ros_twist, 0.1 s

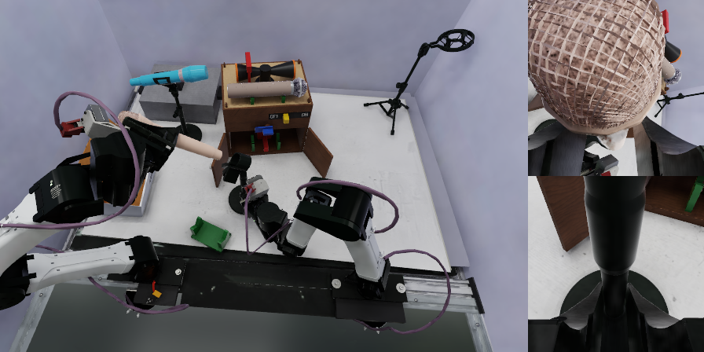R 250 60 55, 84 54 -10, 54 -84 1, 17. L 208 214 358, 98 4 -22, 20 -60 78, 33. Camera -188 -13 849, 53 2 -85, 7 -100 2

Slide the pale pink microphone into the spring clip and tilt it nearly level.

right_twist: {linear: {x: -0.004, y: 0.006, z: 0.000}, angular: {x: 0.00, y: 0.00, z: 0.00}}
right_gripper: {position: 0.000}
left_twist: {linear: {x: 0.006, y: -0.037, z: -0.035}, angular: {x: -0.02, y: -0.03, z: 0.03}}
left_gripper: {position: 0.000}
